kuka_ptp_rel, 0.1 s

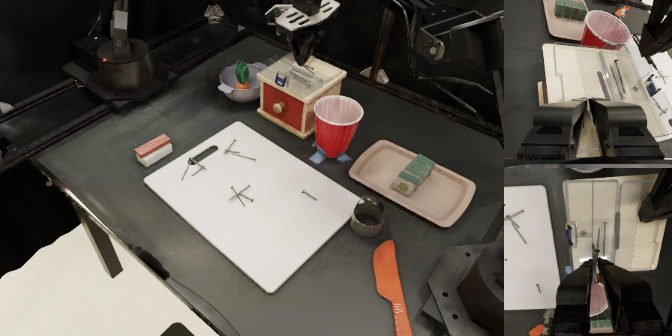R joints -20 36 -41 3 89 -16, 166 50 168, 0 12 -99, 100 -4 0, 4. L joints 55 17 14 120 -70 -90, 243 97 124, -42 -70 -58, -90 25 35, 0. Camera -473 -381 619, 52 47 -71, 67 -75 0

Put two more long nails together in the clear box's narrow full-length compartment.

R: PTP_REL {A1 -0.17, A2 1.07, A3 -0.96, A4 -0.05, A5 -0.13, A6 0.28}
R: GRIP(0.0)
